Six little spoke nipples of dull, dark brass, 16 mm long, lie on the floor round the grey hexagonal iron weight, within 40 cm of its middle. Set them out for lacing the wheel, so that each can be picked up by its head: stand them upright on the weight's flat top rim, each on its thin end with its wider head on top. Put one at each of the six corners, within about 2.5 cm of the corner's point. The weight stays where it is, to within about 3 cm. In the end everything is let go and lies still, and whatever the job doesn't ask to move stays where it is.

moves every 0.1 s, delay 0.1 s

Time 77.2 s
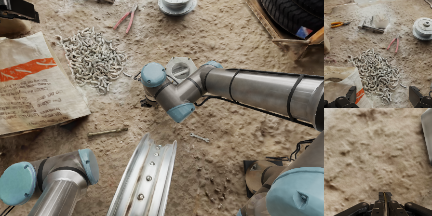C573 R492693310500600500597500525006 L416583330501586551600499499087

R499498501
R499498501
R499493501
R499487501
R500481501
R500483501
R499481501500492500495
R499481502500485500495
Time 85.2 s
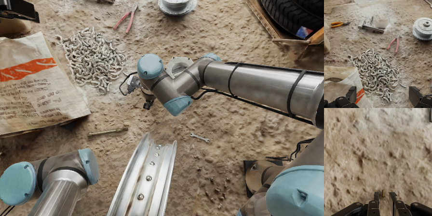C573 R488688315494600502532500595021 L416583330501586551600499499087

R500498500509500526500
R500498500509500527500
R501498499509501527500
R501499499509501527500
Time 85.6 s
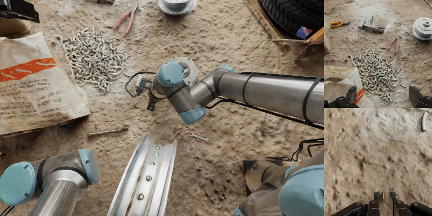C573 R487687315471595510532500595021 L416583330501586551600499499087

R501499499509501527500
R501500499510501527500
R501501499507500521500
R501501498505500514500
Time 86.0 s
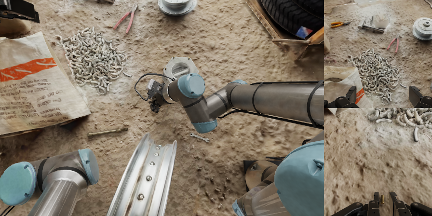C573 R487687316453587516533500594021 L416583330501586551600499499087

R501500498503500508500
R501501498501500504500
R501501499
R501502499
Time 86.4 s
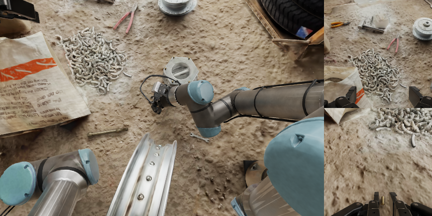C573 R487687315445581519533500594021 L416583330501586551600499499087

R501502499
R501502499
R501502499
R501502499
R501502499
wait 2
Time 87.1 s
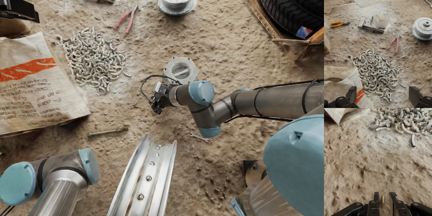C573 R487687315445581519533500594021 L416583330501586551600499499087

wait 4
R499505500
R499510500
R499512500
R499512500
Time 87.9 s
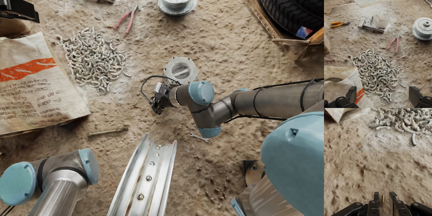C573 R487688315445581519533500594021 L416583330501586551600499499087

R499510500
R499508500
R499506500
R499505500
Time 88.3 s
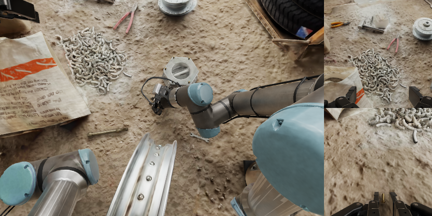C573 R487691315445581519533500594021 L416583330501586551600499499087

R499503500500499500480
R499502500500499500480
R500501500500499500480
hold
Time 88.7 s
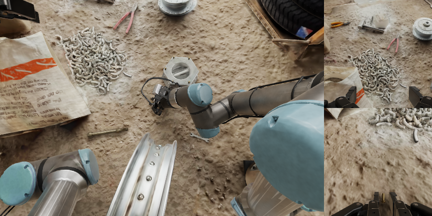C573 R487691315444581519532500595011 L416583330501586551600499499087

R501501500500500499490
R501501500500500499495
R501501500500500499495
R501501500500500499495
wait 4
R500495500
R500489500
R500483500
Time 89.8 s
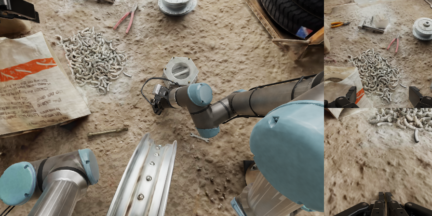C573 R487691315445582518532500595006 L416583330501586551600499499087

R499483500
R500481501500500494495
R502480501499499487495
R504479502499498481495
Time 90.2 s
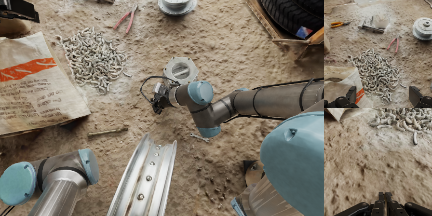C573 R487688315446582518532500595006 L416583330501586551600499499087

R506478503499497477495
R507477504499496475495
R509477505499496474495
R510477505499495474495
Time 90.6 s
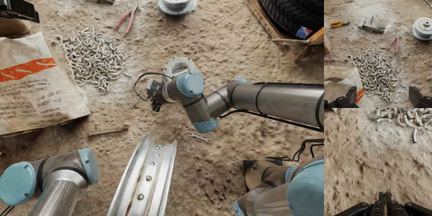C573 R489684316461591516530496595006 L416583330501586551600499499087

R511477506499495474495
R512477506499495474495
R512476506499495473495
R512476506499495473495
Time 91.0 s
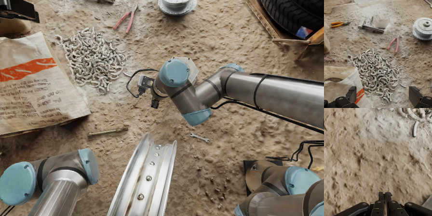C573 R492678317484598514524491597006 L416583330501586551600499499087

R512476506499495473495
R512477506498496473495
R512478506498496473495
R512478507498496473495
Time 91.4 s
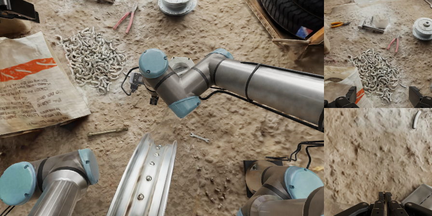C573 R495674319503599512518487597006 L416583330501586551600499499087

R512478507499496473495
R512478507499495473495
R512478507499495473495
R512478507498495473495
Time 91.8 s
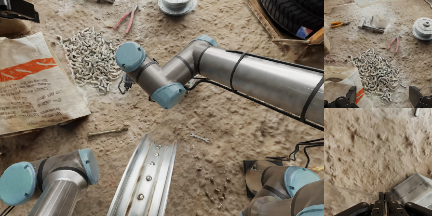C573 R498668321528595511511485598006 L416583330501586551600499499087

R512477507498495473495
R509482505499497480495
R505487503499498486495
R503492502500499492495
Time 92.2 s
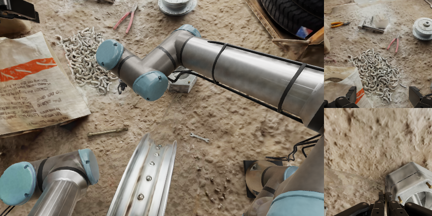C573 R501664322544589511505485599006 L416583330501586551600499499087

R501496501500499496495
R500498501
hold
hold
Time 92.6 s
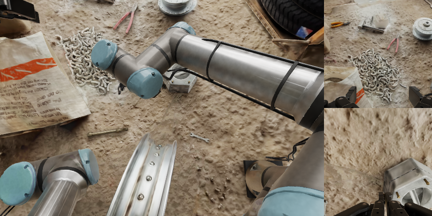C573 R501663322549587511504485599006 L416583330501586551600499499087

hold
R508500506500498497495
R530502521500494489495
R560504541499489479495
R588504558497484469495
R605502567494481462495
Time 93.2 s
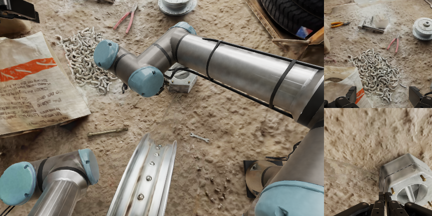C573 R507663327555583514498485599006 L416583330501586551600499499087

R605498566491480461495
R587496554491484467495
R560496537493489476495
R536498522495493485495
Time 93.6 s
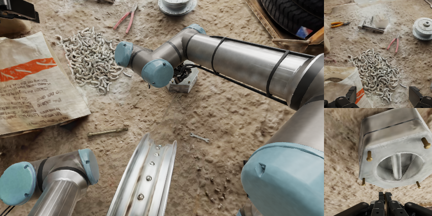C573 R531663342574564520479494598006 L416583330501586551600499499087

R520499511497497492495
R510500505499498496495
R505500502
R503501501
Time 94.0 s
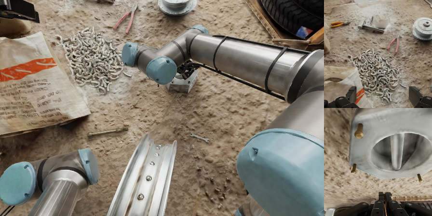C573 R537663346579557521475499597006 L416583330501586551600499499087

R502501500
hold
hold
hold
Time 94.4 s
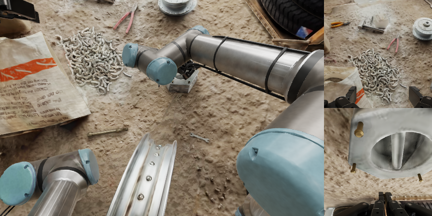C573 R538663346579557522474499597006 L416583330501586551600499499087

hold
R501506500
R501511500
R501515501
R501518501
R501518501
R500515500
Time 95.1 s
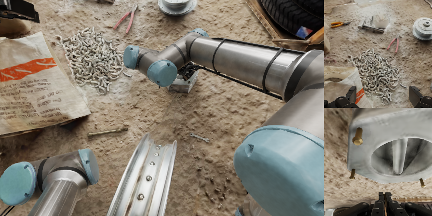C573 R538666346579557522474499597006 L416583330501586551600499499087

R500513500
R500510500
R500508500
R500507500
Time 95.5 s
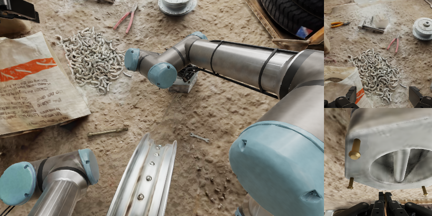C573 R538669346579557522474499597006 L416583330501586551600499499087

R500506500
R500504500500500500515
R500503500500500500515
R500501500500500500515
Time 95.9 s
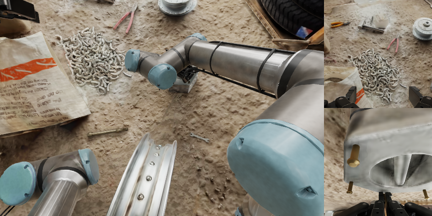C573 R538670346579557522474499597006 L416583330501586551600499499087

R500501500500500500515
R500500500500500500508
hold
hold
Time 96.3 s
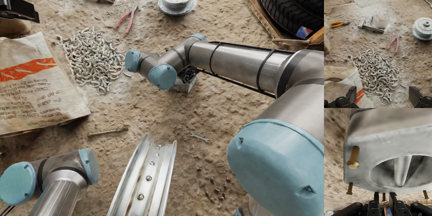C573 R538671346579557522474499597021 L416583330501586551600499499087

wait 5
R500494500
R500488500
R500482500
R499477501
R499476501
R499481501
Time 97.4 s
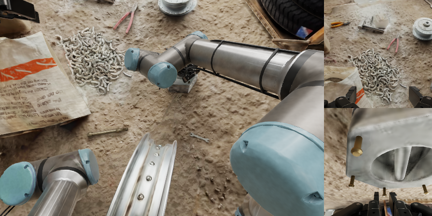C573 R538667346580557521474499597021 L416583330501586551600499499087

R499487501
R499492501
R499495501
R500497500
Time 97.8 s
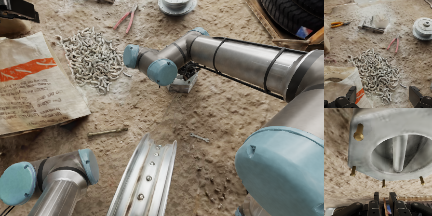C573 R538664346580557521474499597021 L416583330501586551600499499087

hold
hold
hold
hold
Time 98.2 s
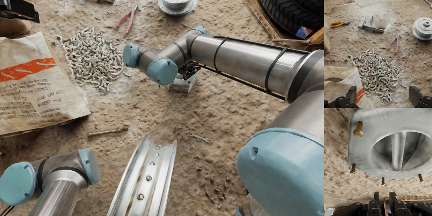C573 R538663346579557522474499597021 L416583330501586551600499499087

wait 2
R505486505500502500500
R519452513500505500500
R533417519500509500500
R538407520500510500500
R531424515500508500500
R522449509500505500500
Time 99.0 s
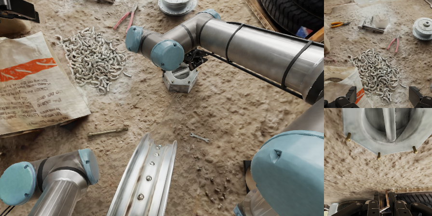C573 R545646350581557516481499598021 L416583330501586551600499499087

R512471504
R506485502
R502492501
R501496501
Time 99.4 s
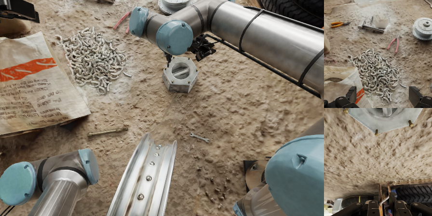C573 R548639351581557514483499599021 L416583330501586551600499499087

R500497501
R500498501
R500498501
R500498501
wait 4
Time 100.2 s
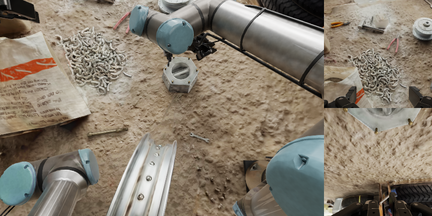C573 R548639352581557514483499599021 L416583330501586551600499499087

hold
hold
hold
hold
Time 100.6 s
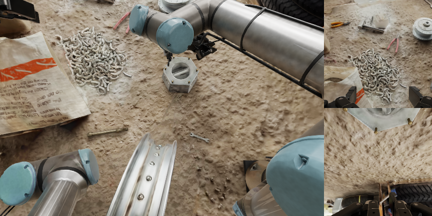C573 R548638352581557514483499599021 L416583330501586551600499499087

hold
hold
hold
hold
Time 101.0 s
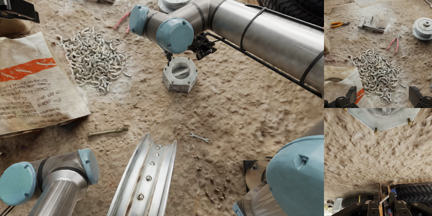C573 R548638352581557514483499599021 L416583330501586551600499499087

hold
hold
hold
hold
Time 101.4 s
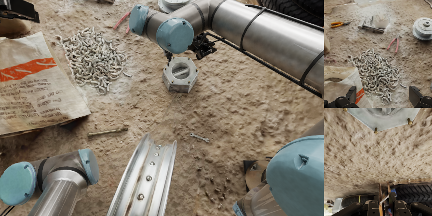C573 R548638352581557515483499599021 L416583330501586551600499499087

done
